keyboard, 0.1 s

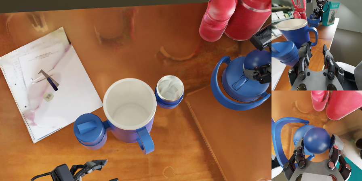R 325 828 350, -33 79 51, 83 -1 56, 85. L -62 811 69, 87 7 50, 50 0 -87, 36. Camera 977, 0 95 32, 100 0 0

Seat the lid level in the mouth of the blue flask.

R> a4 r19 s2 x40
